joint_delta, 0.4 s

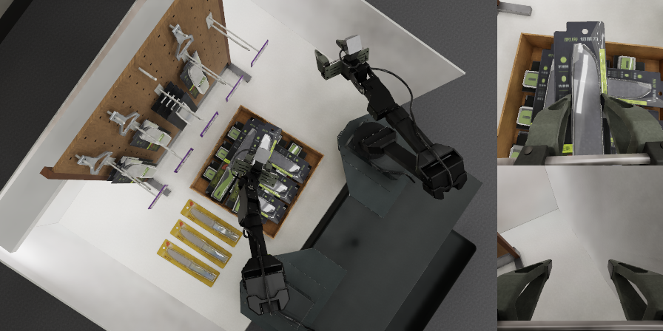R joints -29 -37 60 3 10 3, 288 -433 272, 75 -35 -56, -48 -87 -9, 69. L joints -43 11 35 -55 23 83, 269 -40 134, 13 -56 -82, -98 -21 -1, 38. Camera 251 54 1436, 3 -4 -100, -82 -57 0

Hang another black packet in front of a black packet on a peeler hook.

R500500500500500500501 L459419557489310413462
